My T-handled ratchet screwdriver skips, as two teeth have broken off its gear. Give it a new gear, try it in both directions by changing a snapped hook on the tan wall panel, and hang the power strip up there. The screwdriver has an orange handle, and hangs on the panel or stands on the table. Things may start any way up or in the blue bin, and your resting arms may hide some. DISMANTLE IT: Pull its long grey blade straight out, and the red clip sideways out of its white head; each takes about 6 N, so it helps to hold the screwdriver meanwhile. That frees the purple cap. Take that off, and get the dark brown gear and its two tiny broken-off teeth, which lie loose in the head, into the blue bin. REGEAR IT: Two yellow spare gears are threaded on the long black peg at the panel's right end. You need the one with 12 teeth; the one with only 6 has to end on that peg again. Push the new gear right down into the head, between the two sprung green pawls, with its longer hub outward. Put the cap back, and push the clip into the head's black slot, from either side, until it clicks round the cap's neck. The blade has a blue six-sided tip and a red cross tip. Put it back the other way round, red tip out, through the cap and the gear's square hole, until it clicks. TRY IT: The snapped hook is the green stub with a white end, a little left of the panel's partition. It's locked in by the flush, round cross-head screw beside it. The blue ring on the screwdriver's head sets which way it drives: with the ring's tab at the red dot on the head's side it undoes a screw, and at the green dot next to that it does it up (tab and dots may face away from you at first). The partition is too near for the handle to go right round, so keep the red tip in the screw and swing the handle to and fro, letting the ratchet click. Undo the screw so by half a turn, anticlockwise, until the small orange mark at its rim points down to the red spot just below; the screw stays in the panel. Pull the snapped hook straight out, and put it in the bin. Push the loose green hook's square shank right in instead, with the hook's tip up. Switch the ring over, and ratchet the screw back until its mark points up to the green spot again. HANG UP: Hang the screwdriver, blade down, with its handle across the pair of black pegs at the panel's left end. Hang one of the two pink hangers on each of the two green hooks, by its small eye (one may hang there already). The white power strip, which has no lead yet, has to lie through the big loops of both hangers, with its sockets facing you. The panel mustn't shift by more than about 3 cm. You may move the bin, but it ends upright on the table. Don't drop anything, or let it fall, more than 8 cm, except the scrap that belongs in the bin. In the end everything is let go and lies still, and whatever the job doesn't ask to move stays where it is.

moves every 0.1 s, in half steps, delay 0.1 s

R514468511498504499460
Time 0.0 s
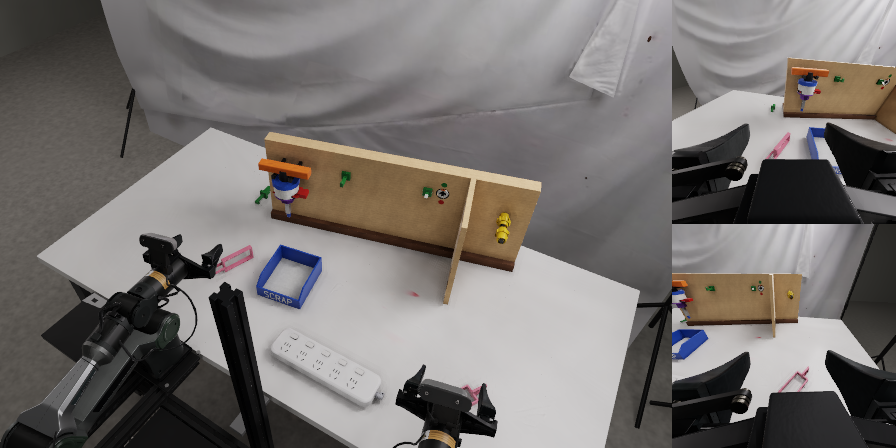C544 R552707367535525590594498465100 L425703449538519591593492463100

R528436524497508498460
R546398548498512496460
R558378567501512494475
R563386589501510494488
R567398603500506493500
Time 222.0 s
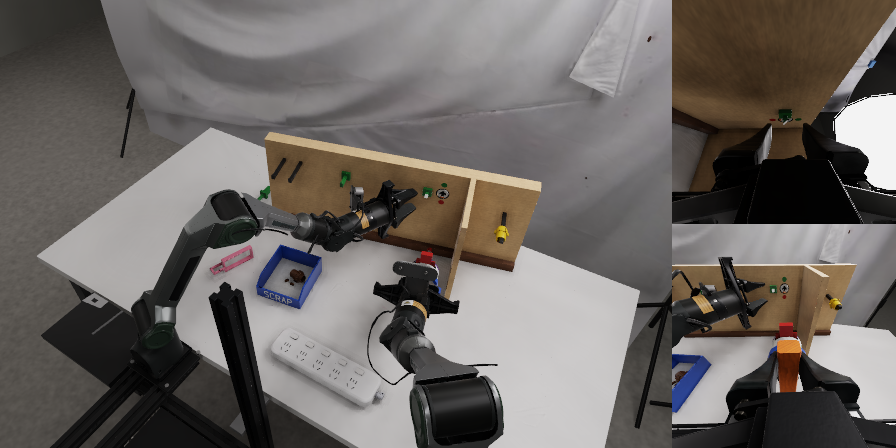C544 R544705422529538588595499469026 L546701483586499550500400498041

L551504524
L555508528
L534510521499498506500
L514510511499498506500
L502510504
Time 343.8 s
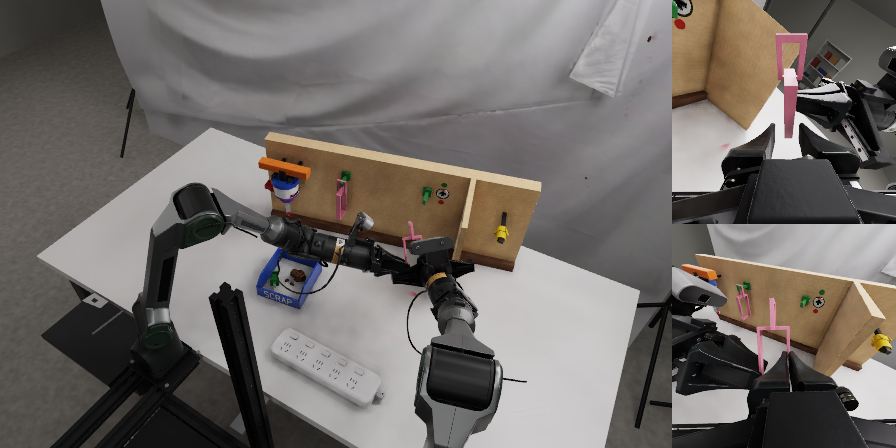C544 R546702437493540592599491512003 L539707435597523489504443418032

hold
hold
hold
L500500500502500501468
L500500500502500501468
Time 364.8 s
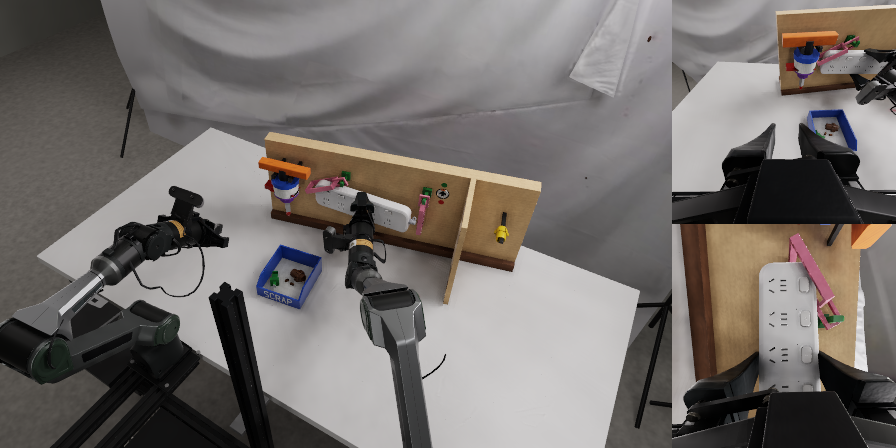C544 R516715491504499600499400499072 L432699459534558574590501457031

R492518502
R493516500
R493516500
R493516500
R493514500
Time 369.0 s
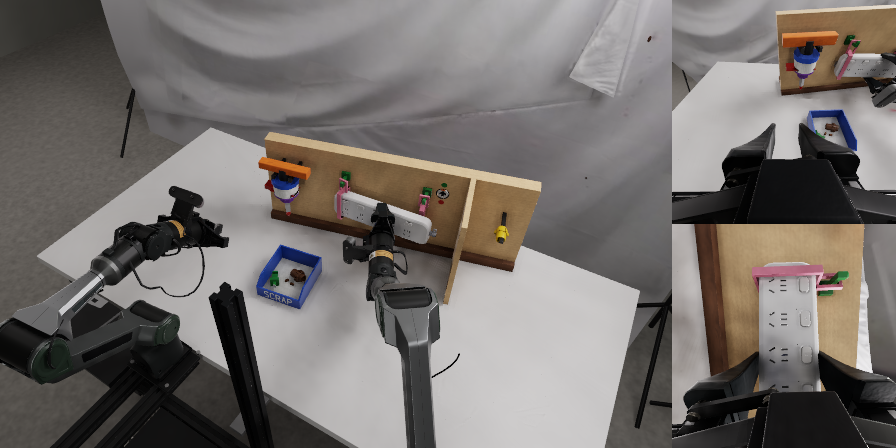C544 R528718484506501600501400500072 L432699459534558574590501457031

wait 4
R493500503
R486500508
R479500511
R478500513499498497490
R476504513
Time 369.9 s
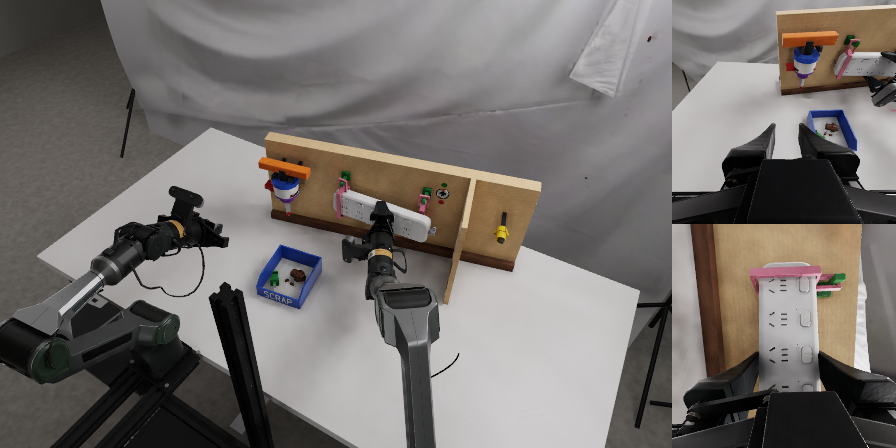C544 R527716485505499600500400499072 L432699459534558574590501457031

R477508514
R481510512
R481510512
R483508513
R484508511
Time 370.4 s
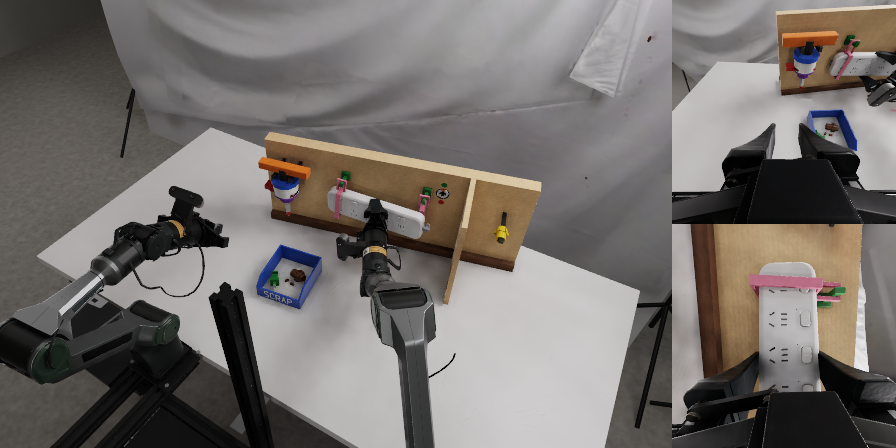C544 R524717487504500600499400500072 L432699459534558574590501457031

R489508507
R492506505
R495508504
R495508504
R494506506
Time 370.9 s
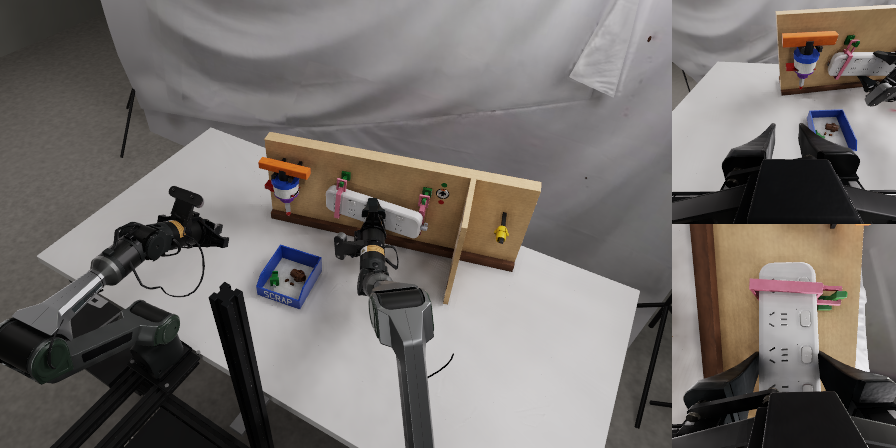C544 R523717487504500600499400500072 L432699459534558574590501457031

R495506504
R496504502
R497504501
hold
hold
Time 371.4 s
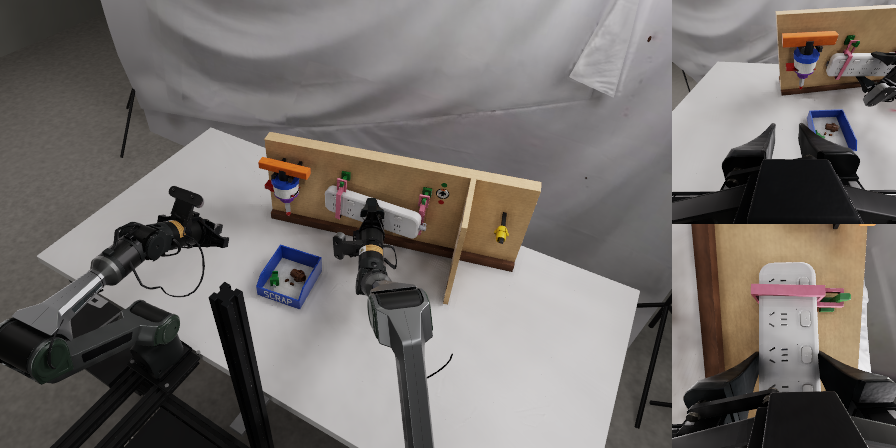C544 R522718488505501600499400501072 L432699459534558574590501457031

hold
hold
hold
hold
hold
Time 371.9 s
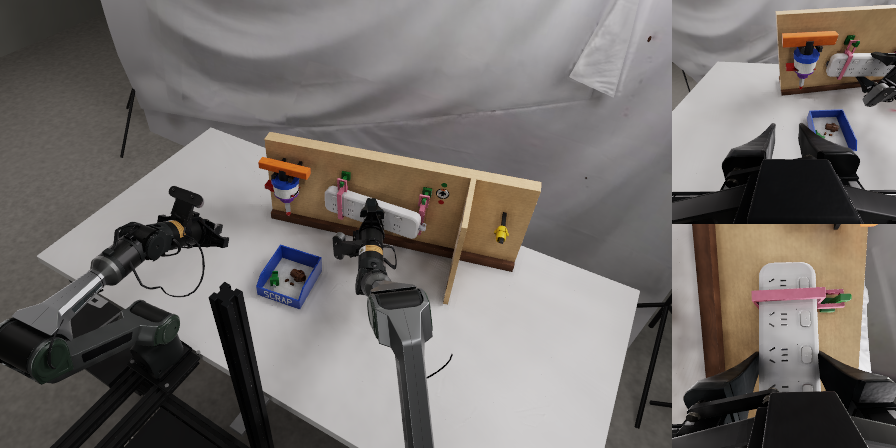C544 R522718488505501600499400501072 L432699459534558574590501457031

hold
hold
hold
hold
hold
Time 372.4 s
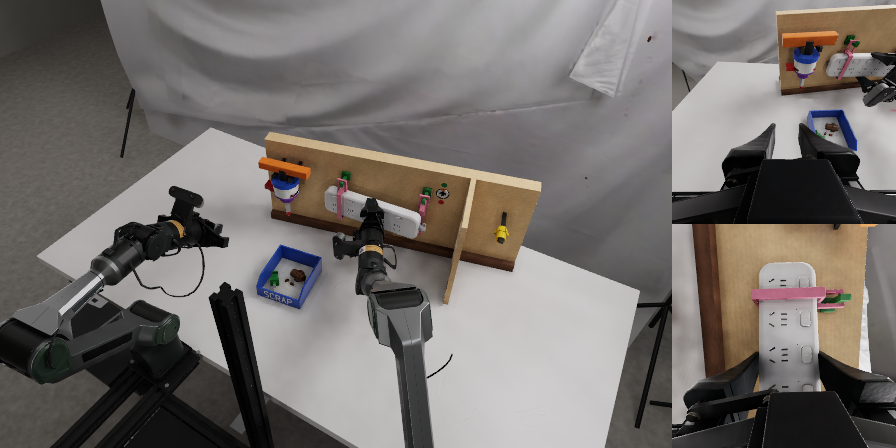C544 R522718488505501600499400501072 L432699459534558574590501457031

hold
hold
hold
hold
hold
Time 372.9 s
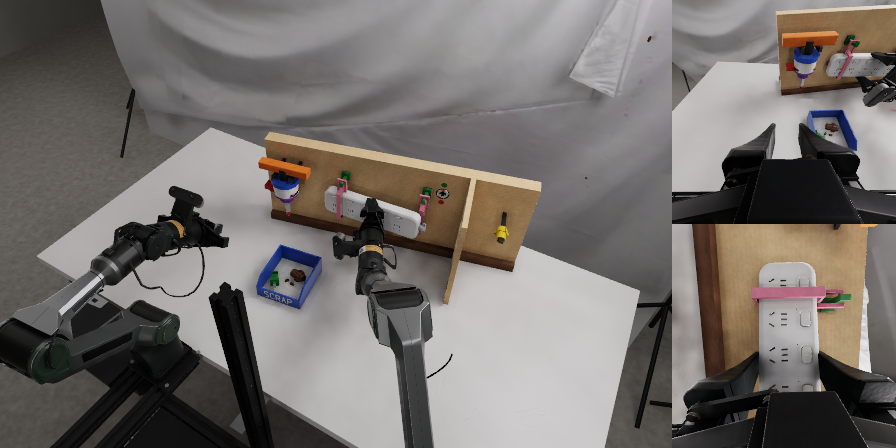C544 R522718488505501600499400501072 L432699459534558574590501457031

hold
hold
hold
hold
hold
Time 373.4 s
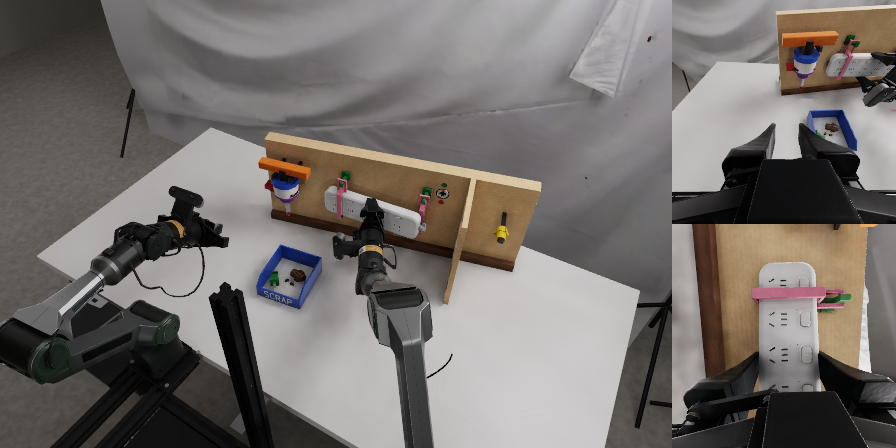C544 R522718488505501600499400501072 L432699459534558574590501457031

hold
hold
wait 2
R495500501
R490500505
R483498509
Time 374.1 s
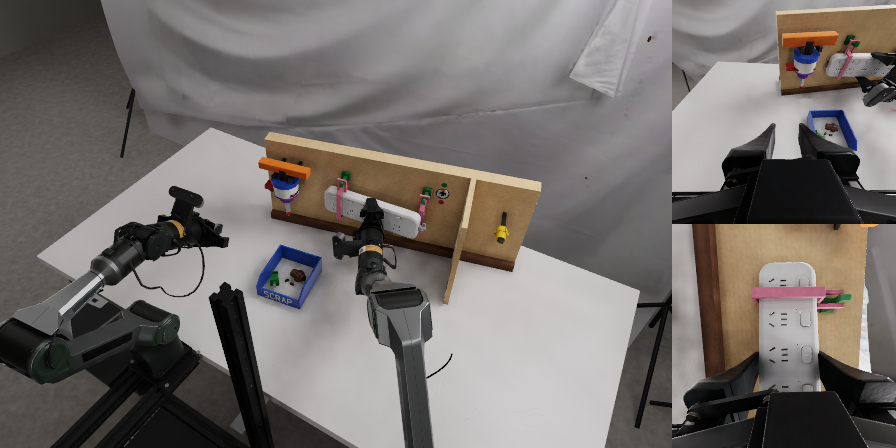C544 R522718488505500600499400500072 L432699459534558574590501457031

R480500509
R480500509
R483500509
R483500509
R486500508
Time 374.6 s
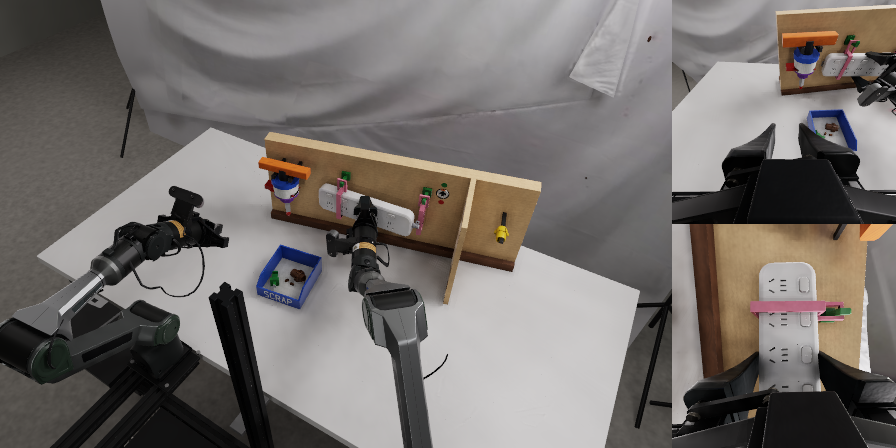C544 R518718490505500600499400500072 L432699459534558574590501457031

R489500507
R489500507
R487500506
R488500504
R492500502
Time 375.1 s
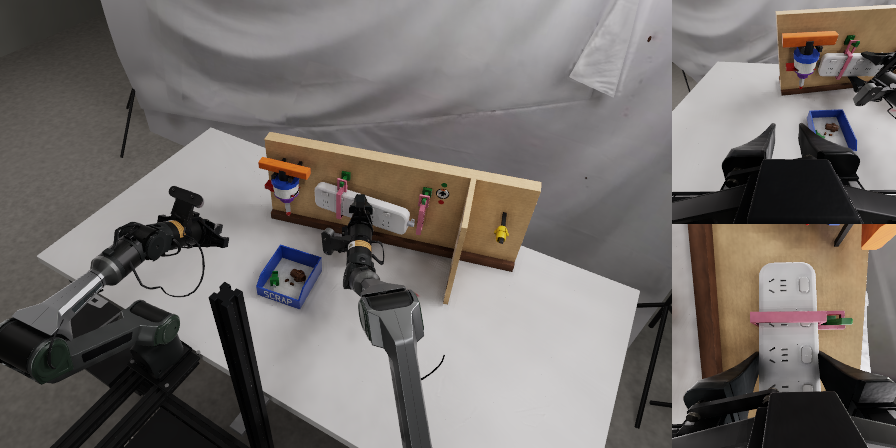C544 R515718491505500600499400500072 L432699459534558574590501457031

hold
hold
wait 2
R501498503502496501490
R502500504502492501490
R500498504503486499490
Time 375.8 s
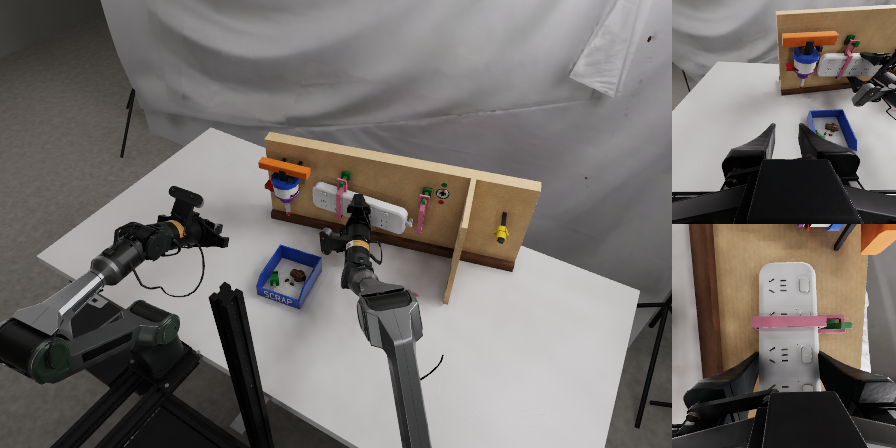C544 R514718492503500600500400500072 L432699459534558574590501457031

R504498505503484499490
R509500505501484498490
R509500505501482498490
R506502506501484498490
R504500505500486500490
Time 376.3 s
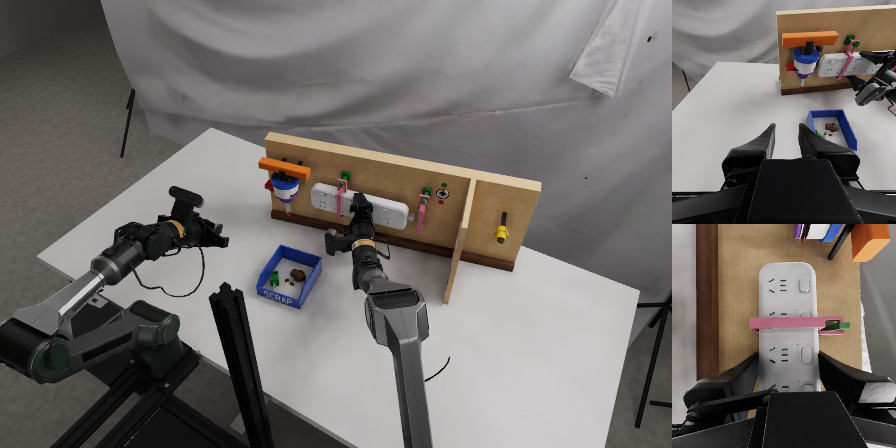C544 R515718493492499600499400499072 L432699459534558574590501457031

R503500502500490500490
hold
R504498500
R504498500
R504498500
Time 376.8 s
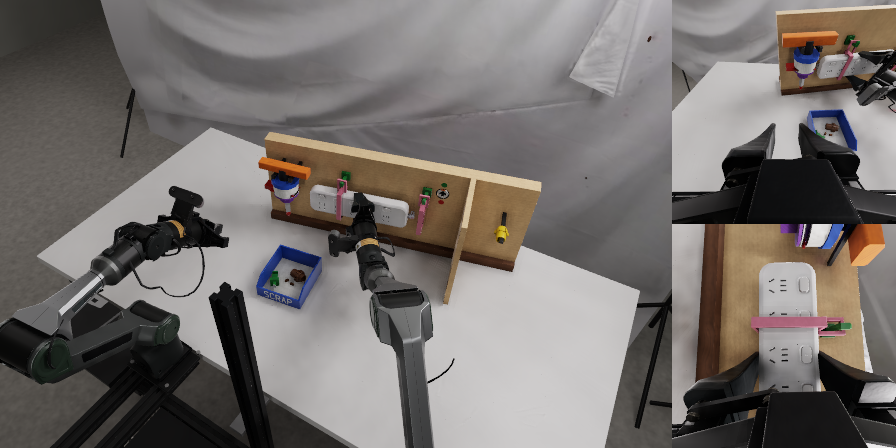C544 R514718493487500599499400499072 L432699459534558574590501457031

R506498501
R504498500
hold
hold
hold
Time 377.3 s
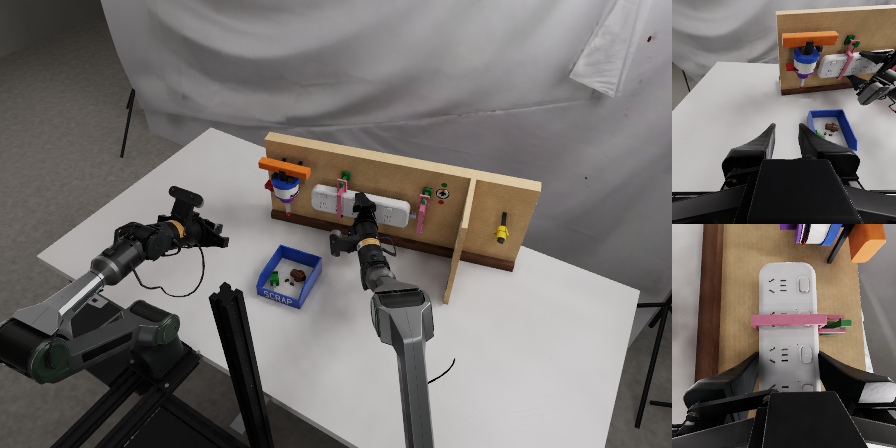C544 R515718493488500599499400499072 L432699459534558574590501457031

hold
R504498498
R509498496
R515498495
R517498494
R519498492503498499490
R517496491
R511496493
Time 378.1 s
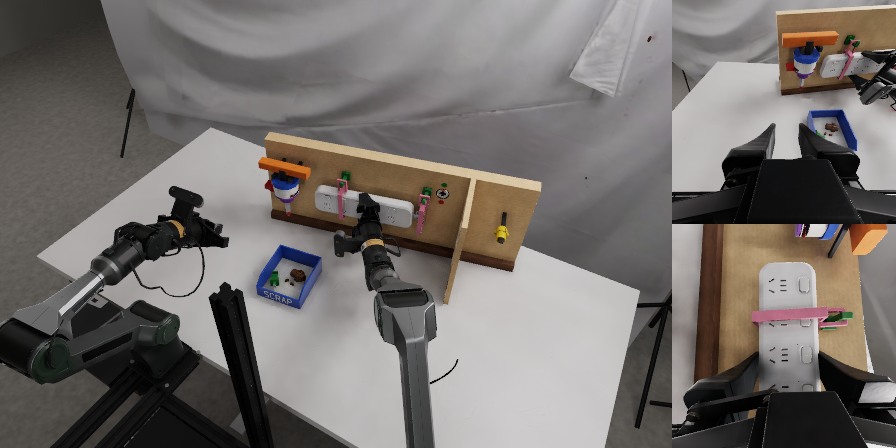C544 R518718493487499599499400499072 L432699459534558574590501457031

R506498494
R501498494
R501498494
R500498496
R500498496
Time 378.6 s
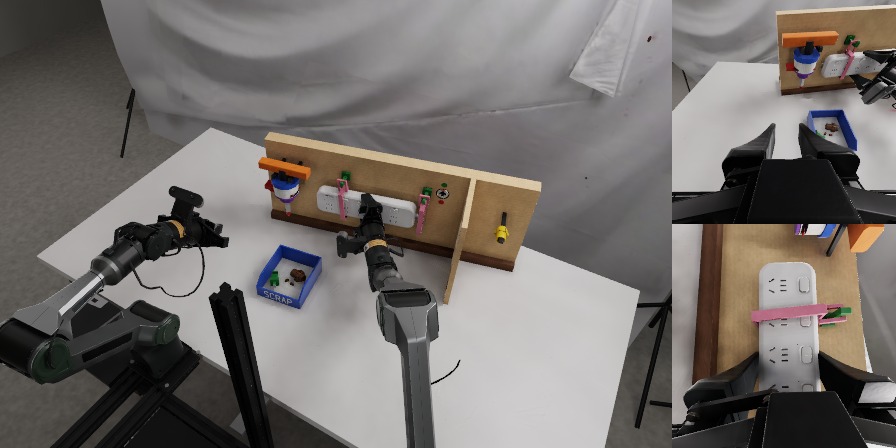C544 R519718492486499599499400498072 L432699459534558574590501457031

R500498496
hold
hold
hold
hold
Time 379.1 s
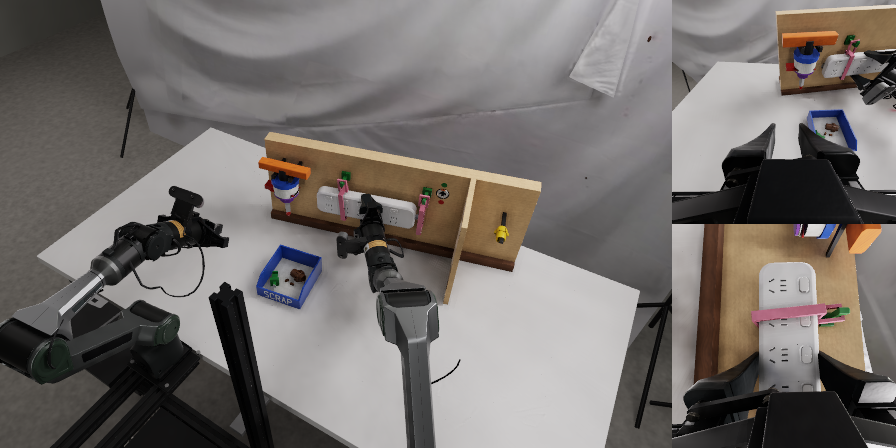C544 R519718492486499599499400499072 L432699459534558574590501457031

R500496500
R500496500
R500496500
hold
hold
hold
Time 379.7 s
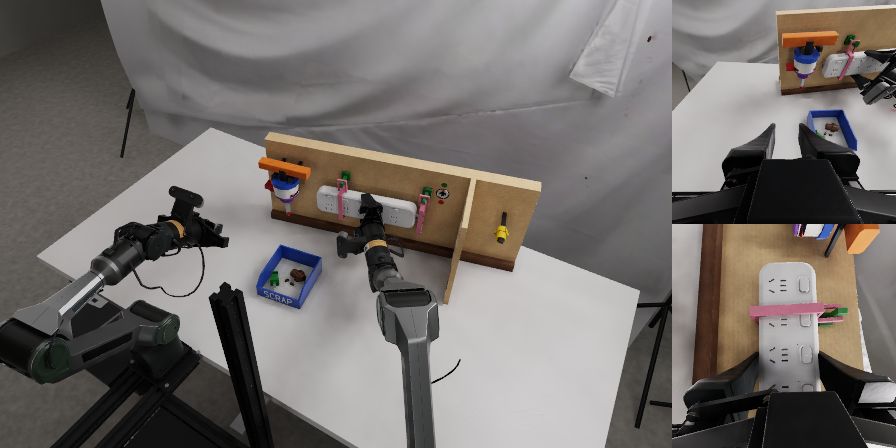C544 R519717492486498599499400498072 L432699459534558574590501457031

hold
hold
hold
hold
hold
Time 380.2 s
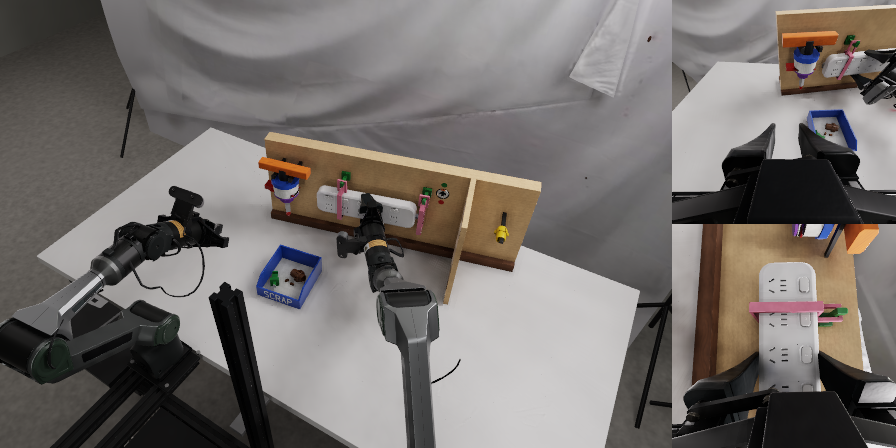C544 R519717492486498599499400498072 L432699459534558574590501457031

R505500499
R510500499
R515500498
R518500497
R517502494
R516500496
R516500496
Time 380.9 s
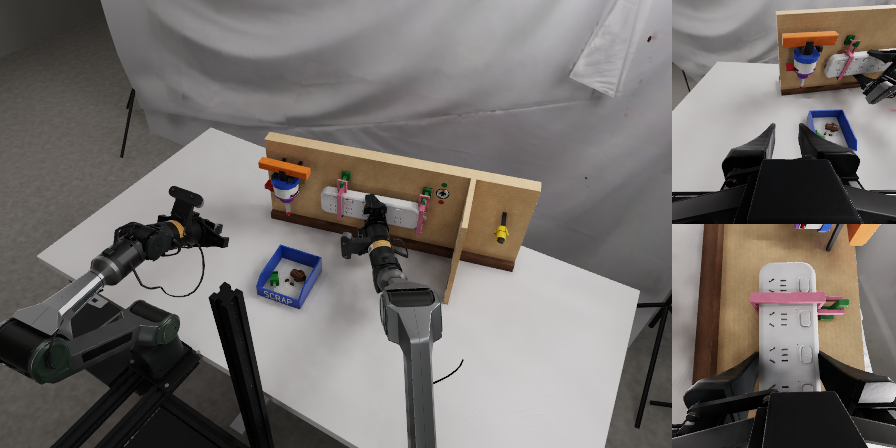C544 R522718491487499599498400499072 L432699459534558574590501457031

R515498495
R515498495
R515498495
R511498497
R505496499
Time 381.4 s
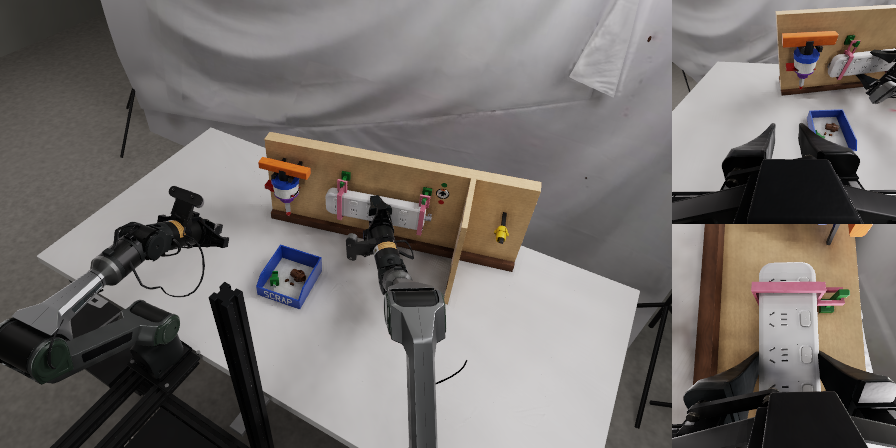C544 R525718490487499599498400499072 L432699459534558574590501457031

R503496499
hold
hold
hold
hold
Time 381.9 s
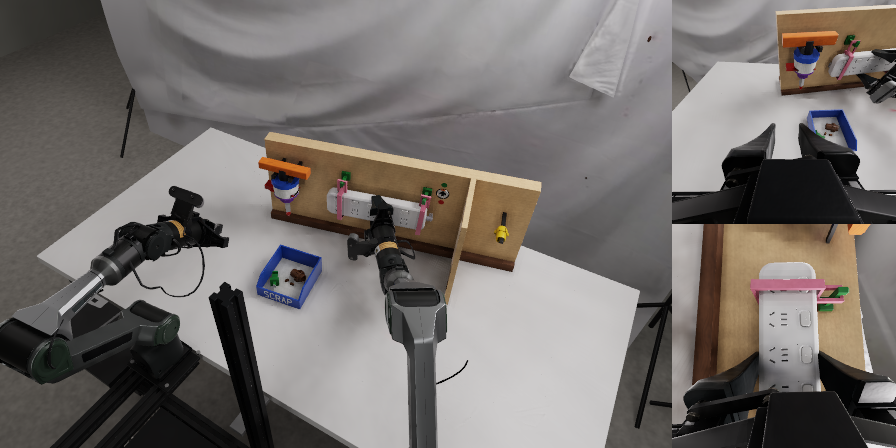C544 R525717490487499599499400499072 L432699459534558574590501457031

hold
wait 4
R505502499
R511502497
R509502496
R512502496
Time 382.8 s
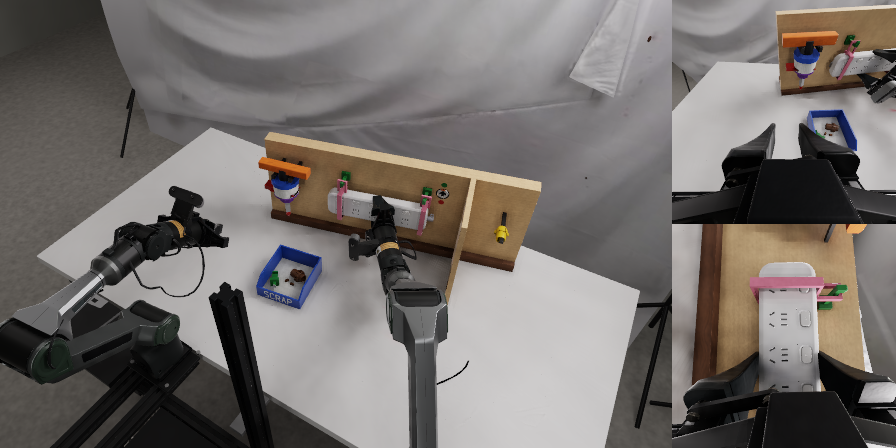C544 R526717490486498599499400498072 L432699459534558574590501457031

R512502496
R509500496
R508504498
R505508499
R503506499
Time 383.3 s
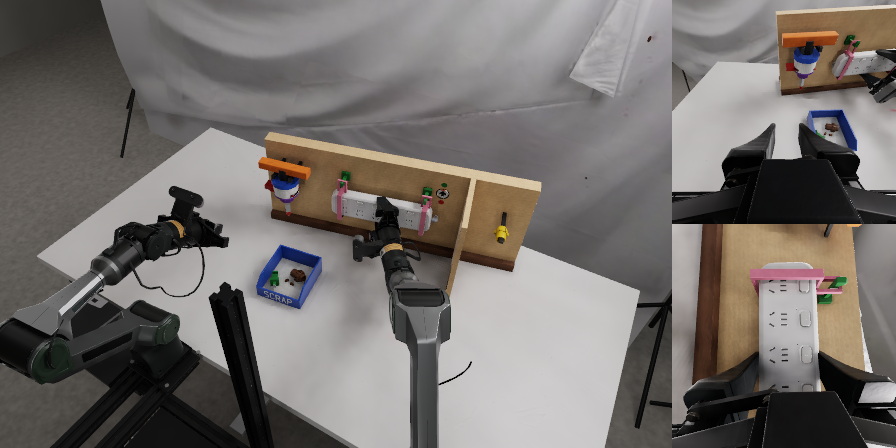C544 R528718489487498599499400498072 L432699459534558574590501457031

R500506500
R500508500
R500508500
R500508500
R500506500
R500506500
R500506500
R500506500
R500506500
R500506500
R500504500
hold
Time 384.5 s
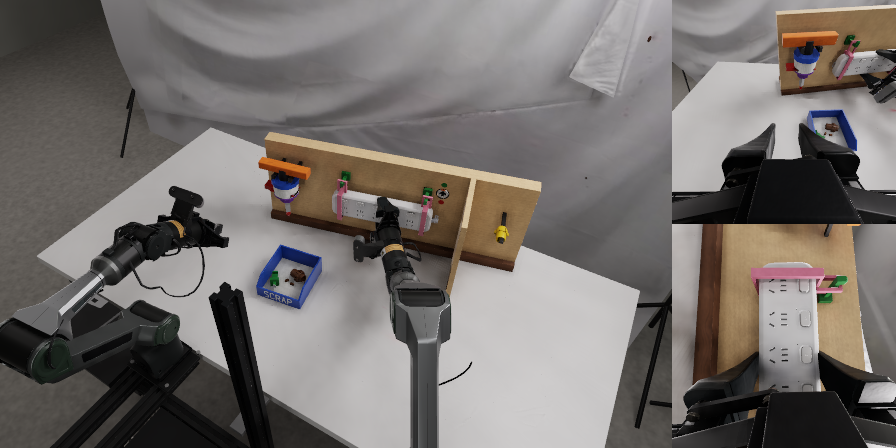C544 R529718489487498599499400498072 L432699459534558574590501457031

hold
hold
R500500500500500500529
R500500500501500498529
R500500500500500500523
R502512501
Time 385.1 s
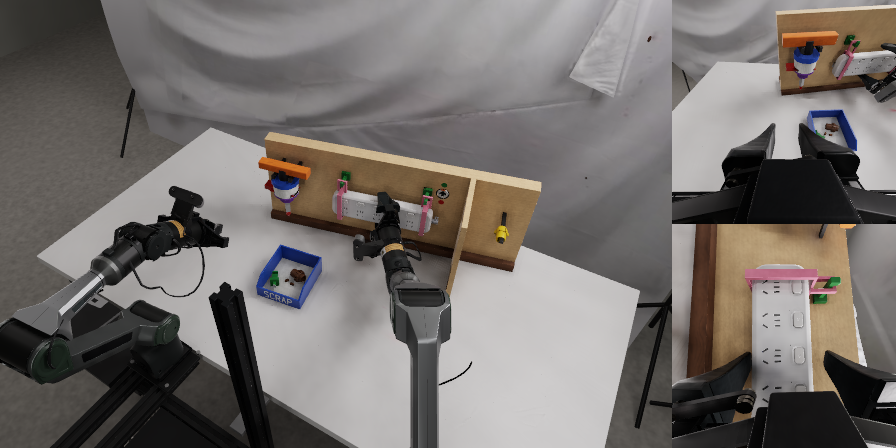C544 R528715489486494599500400494100 L432699459534558574590501457031

R502520501494500499500
R502520501494500499500
R502518501494500499500
R502522480494500499500
R506524459494500499500
R506520443
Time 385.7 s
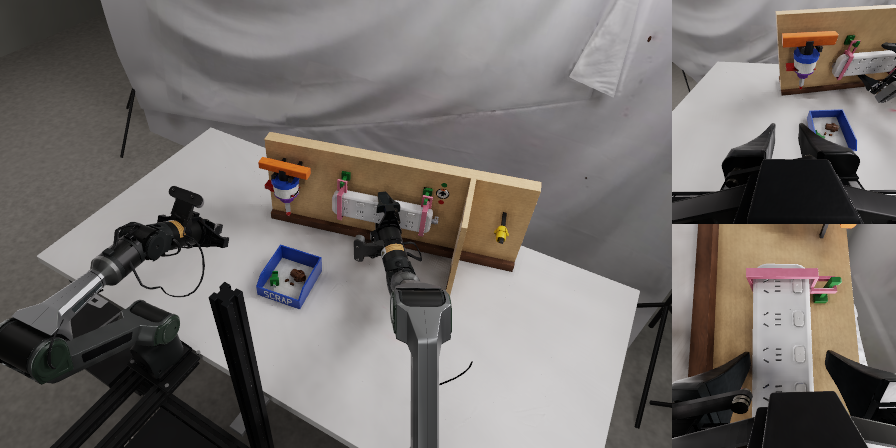C544 R529718487486498599499400498100 L432699459534558574590501457031

R508506437
R509492435501500498500
R508486432500500500500
R509476426494500499500
R510466422488500497500
